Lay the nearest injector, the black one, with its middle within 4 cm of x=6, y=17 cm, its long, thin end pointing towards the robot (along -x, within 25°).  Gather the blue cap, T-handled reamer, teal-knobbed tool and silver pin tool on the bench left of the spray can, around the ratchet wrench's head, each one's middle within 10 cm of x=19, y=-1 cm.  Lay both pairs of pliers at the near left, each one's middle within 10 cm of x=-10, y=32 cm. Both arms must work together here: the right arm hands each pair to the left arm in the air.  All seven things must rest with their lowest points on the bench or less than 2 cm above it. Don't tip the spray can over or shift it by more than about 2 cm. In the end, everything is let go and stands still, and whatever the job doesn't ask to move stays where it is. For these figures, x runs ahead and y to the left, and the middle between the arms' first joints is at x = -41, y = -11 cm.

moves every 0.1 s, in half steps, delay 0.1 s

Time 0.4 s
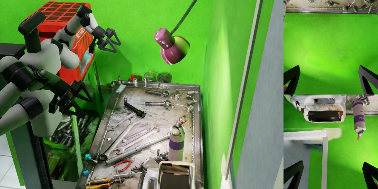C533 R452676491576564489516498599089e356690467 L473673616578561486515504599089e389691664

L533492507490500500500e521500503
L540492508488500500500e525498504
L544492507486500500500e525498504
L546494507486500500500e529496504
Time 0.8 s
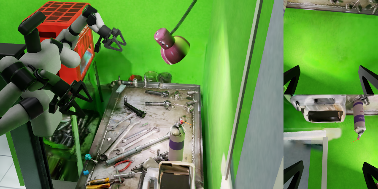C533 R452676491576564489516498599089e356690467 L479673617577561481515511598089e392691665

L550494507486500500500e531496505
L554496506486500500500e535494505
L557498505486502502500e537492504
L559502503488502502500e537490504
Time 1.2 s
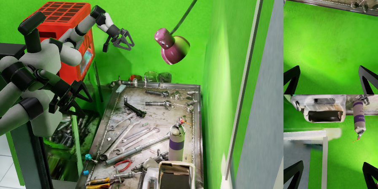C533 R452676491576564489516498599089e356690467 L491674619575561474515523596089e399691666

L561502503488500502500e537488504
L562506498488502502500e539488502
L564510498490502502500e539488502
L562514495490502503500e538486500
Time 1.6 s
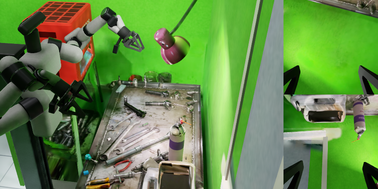C533 R452676491576564489516498599089e356690467 L502678619573561469514531594089e405689666

L562518493492502503500e538484500
L561522491494502503500e538482500
L557526487496504503500e536480498
L552530486499506504500e536478498
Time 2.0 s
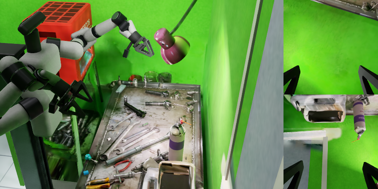C533 R452676491576564489516498599089e356690467 L516686617569563464514537592089e414686666

L548534485501506504500e536476497
L546536483503506504500e532474497
L540540482505508503500e532472495
L532544483507508503500e528472496
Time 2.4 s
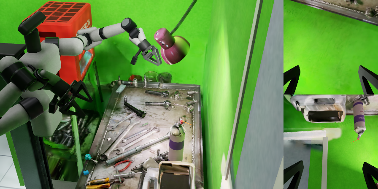C533 R452676491576564489516498599089e356690467 L524696614564567462516537592089e420683665

L526546482509508503500e525472494
L518550483510510502500e523472494
L512552486511512504500e521470493
L504552489513514504500e521468493
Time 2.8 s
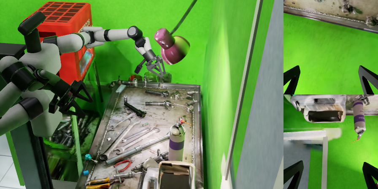C533 R452676491576564489516498599089e356690467 L527710610558572462521532592089e425678664

L499552492514516502500e517468493
L491552493515516504500e515468494
L484554498517516505500e513468492
L480550503517518504500e509468493
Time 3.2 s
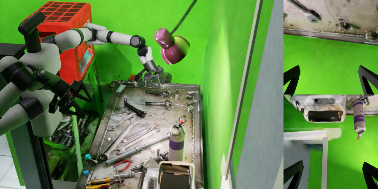C533 R452676491576564489516498599089e356690467 L524727607548580464532522592089e429672662

L477546508517518504500e507468493
L470546513519518503500e505468493
L464544516517520504500e501470494
L463542520517520505500e501470494
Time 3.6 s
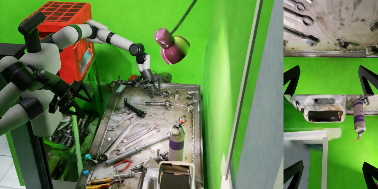C533 R452676491576564489516498599089e356690467 L517738608540586468542514589089e430667661

L462540526517518507500e501472494
L459534524517520505500e499474494
L460530526515520506500e497476496
L458528529513518506500e495476497
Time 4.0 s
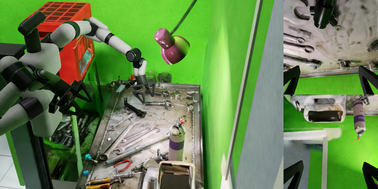C533 R452676491576564489516498599089e356690467 L505749613528592474556506583089e430662660

L460524532515516506500e495478497
L462520530513516506500e495480497
L464516530511514506500e495482497
L466514529511512506500e495482497
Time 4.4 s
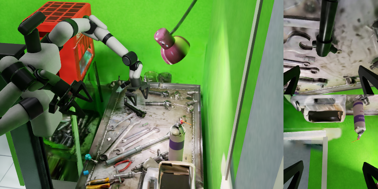C533 R452676491576564489516498599089e356690467 L497755619521596480564502577089e429659659

L472510527509512505500e496484499
L479506523507510503500e496488499
L483504519505508503500e496490499
L486502514505504503500e498492498
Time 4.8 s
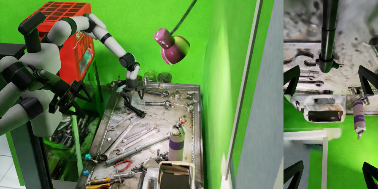C533 R452676491576564489516498599089e356690467 L490758624515598484570501571089e428656659

L494500511e498494500
L501498506e498496500
L501498506
L501498504
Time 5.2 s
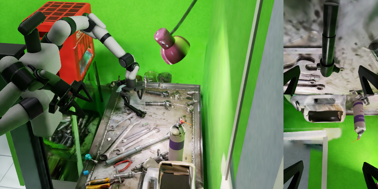C533 R452676491576564489516498599089e356690467 L489759625514598485570501571089e428656659

L501498504
L501498504
L501498504
L501498504
L501498504
L501498504
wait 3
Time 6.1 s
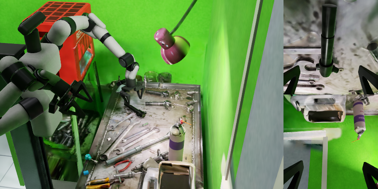C533 R452676491576564489516498599089e356690467 L489758625515598485570500571089e428656659

hold
L503518493500504500460
L508538485500508500460
L505550479498508502465
L499554470496506503486
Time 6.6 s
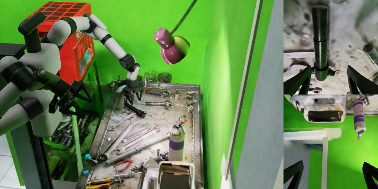C533 R452676491576564489516498599089e356690467 L491764625515598486573499569041e430658658

L499540482e524516482
L504528487e519504481
L508512489
L516504487
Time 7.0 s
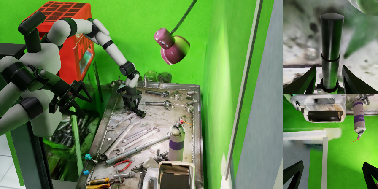C533 R452676491576564489516498599089e356690467 L489770623512598485573501568039e433661655

L509504493
L506504497
L505502495
L505502495
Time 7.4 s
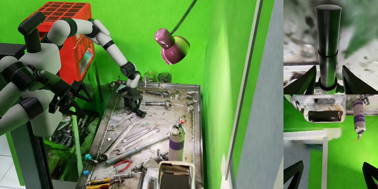C533 R452676491576564489516498599089e356690467 L490771623513598485574500568039e434662655

L505502495
L505502495
L505500495
L503500495
L503500495
L503500495
L503500495
L503500495
L503500495
L501500496
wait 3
L500502500500500500460
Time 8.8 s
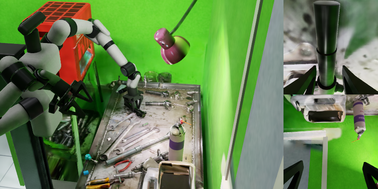C533 R452676491576564489516498599089e356690467 L491771623514598485573500568039e434662655

L500502500500500500460
L500500500500500500476
L500500500500500500478
L500500500500500500478
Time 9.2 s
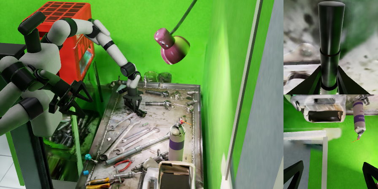C533 R452676491576564489516498599089e356690467 L490771623514598485573500568023e434662655

L500500500500500500478
L502470500500498500490
L502442500500494500490
L544426495500472498490
L589424502503448495490
L621456496503448493490
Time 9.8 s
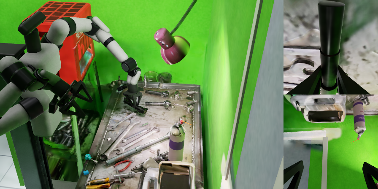C533 R452676491576564489516498599089e356690467 L493763622514598487562502579023e434659654

L626490479499458496490
L595530475498468498490
L557552477498476502490
L522556484499488504490
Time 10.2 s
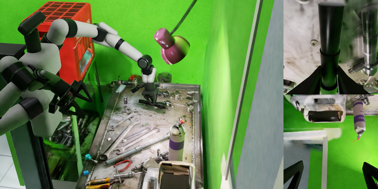C533 R452676491576564489516498599089e356690467 L516762620520598493536499593023e444666646

L509544495
L507520493
L512506498
L510498498
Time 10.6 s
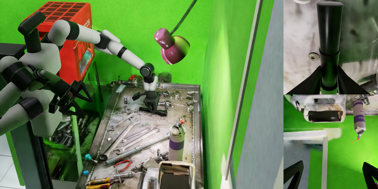C533 R452676491576564489516498599089e356690467 L517771619518598495532499595023e447673642

L506496499
L505496495
L506494497
L506496497
L506496497
L505494495
L503494495
L504494497
L504496499
L504496497
L504496499
L504496499
L504496499498500498518
L504496497498500498518
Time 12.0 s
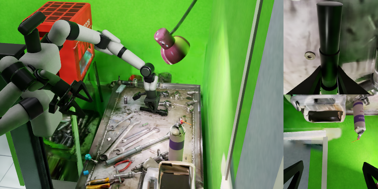C533 R452676491576564489516498599089e356690467 L518771620518598495532499595023e447673642

L504496499498500498516
L502496498
L502496498
L501496496
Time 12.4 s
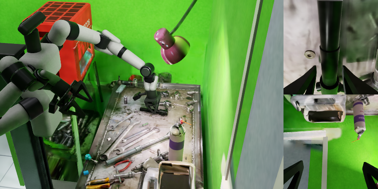C533 R452676491576564489516498599089e356690467 L518771620519598495532499595039e447672642

L501496496
L500478498
L497458496
L496446499500484498500
L494444501504468497500
L482460489504458499500
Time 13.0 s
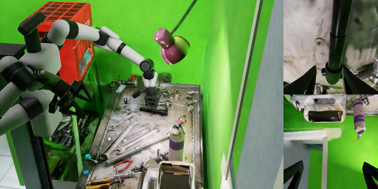C533 R452676491576564489516498599089e356690467 L517762617520598494521501598039e445668646

L478470477502456498500
L469482458502456498500
L466490451504454497500
L463498443502456500500
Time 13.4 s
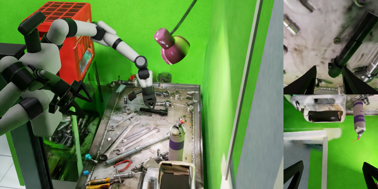C533 R452676491576564489516498599089e356690467 L512759608522597503486500599039e441663649

L463502441500458498500
L468504450502462498500
L469508456502466500500
L474512465500474502500
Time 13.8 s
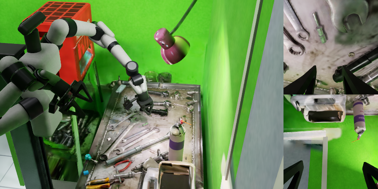C533 R452676491576564489516498599089e356690467 L507758598523597511457500591039e441664649

L474510465498484502500
L482506476500488500500
L485506484500490500500
L489506492
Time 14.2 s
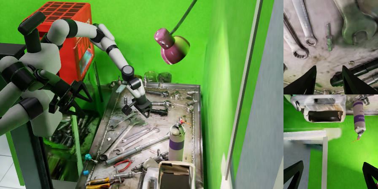C533 R452676491576564489516498599089e356690467 L504759593522597512448501585039e441666648

L491506495
L494504499
L494504499
L494504501
L494504501
L494504501
L494504501
L496504501
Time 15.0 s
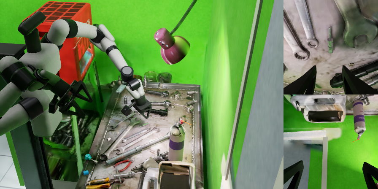C533 R452676491576564489516498599089e356690467 L504759592521597512448501585039e441667648

hold
hold
hold
L500530500500496500485
L500558500500492500485
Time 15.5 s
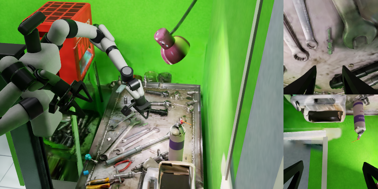C533 R452676491576564489516498599089e356690467 L503760592521597513447500585036e442668648

L498566498500492502492
L499556496
L505532493
L505518495
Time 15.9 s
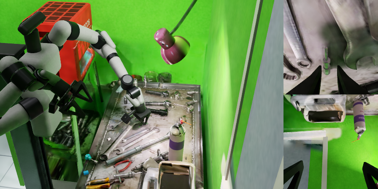C533 R452676491576564489516498599089e356690467 L502773593518597515444498583024e443674645

L510506497
L508502497
L508498497
L508498497
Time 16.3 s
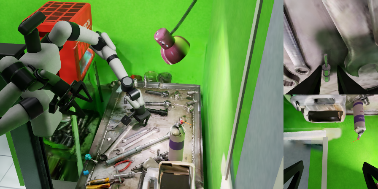C533 R452676491576564489516498599089e356690467 L502774593518597514444498583024e443676645

L508498497
L508496497
L508498497
L508498497
L508496497
L508496497
L508498497
L508498499
L508496497
L508496497497500496476
L508498497497500496476
L508498499499500496490
L508498499500500498490
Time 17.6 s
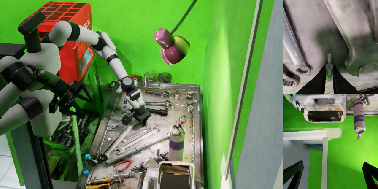C533 R452676491576564489516498599089e356690467 L502774593518597514444499583011e443676645

L506498499500500498490
L506466497
L506432497
L546412481
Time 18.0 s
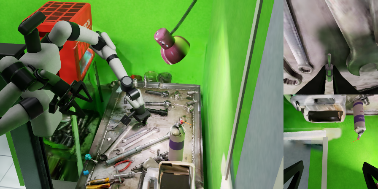C533 R452676491576564489516498599089e356690467 L501771591518597513444499583011e444675644

L587412474
L616450452
L621484431
L592532437
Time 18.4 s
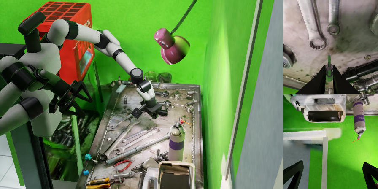C533 R452676491576564489516498599089e356690467 L522759585520597515443499582011e450674636

L561558448
L527564467
L507554479
L504528487
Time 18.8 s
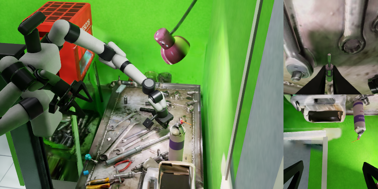C533 R452676491576564489516498599089e356690467 L529771579518597515444498583011e455682623

L510514498
L510502497
L507498495
L505496495
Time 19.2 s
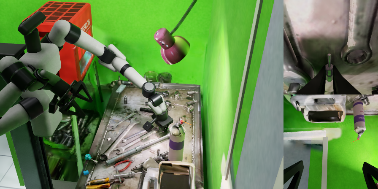C533 R452676491576564489516498599089e356690467 L529773579518597515443498582011e455684622

L507496495
L508496497
L507496495
L508496497
L508496497
L506496497
L506496497
L506498499
L504498499
